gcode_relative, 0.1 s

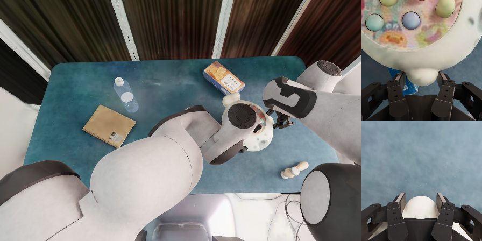R 569 -379 100, -4 8 -100, -95 -33 1, 50. L 457 -190 119, 14 -12 -98, -75 -66 -2, 52. Camera 199 -22 869, 41 4 -91, 7 -100 -2

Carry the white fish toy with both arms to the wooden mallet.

T1 G91 G1 X0.2 Y-12.7 Z0.0 A-0.1 B0.2 C-0.7 S50.0
T2 G91 G1 X2.5 Y-10.9 Z-0.1 A0.0 B0.1 C-0.8 S42.4
